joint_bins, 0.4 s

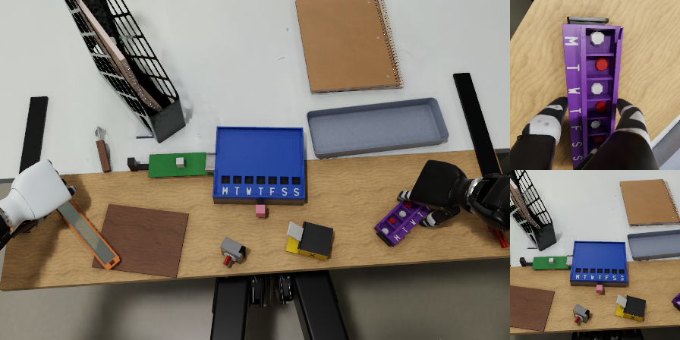R joints -84 -54 125 3 -7 4 -5, 447 -253 12, 11 12 -99, 73 67 16, 50, tips 10 34 210, 15 98 204, -3 54 137, -25 64 135, -47 75 135. L joints -61 73 -98 13 55 -1 23, 461 427 30, 22 2 -97, 70 -69 15, 16, tips 9 58 193, 17 127 184, 25 88 133, 47 95 126, 69 106 120. Camera 119 51 891, 42 0 -91, -1 -100 0

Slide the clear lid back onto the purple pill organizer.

128 128 128 128 128 128 127 93 128 128 128 128 128 128 128 128 128 128 128 128 128 128 128 138 132 136 55 113 201 41 0 128 128 128 128 128 128 128 128 128 128 128 128 128 128 128
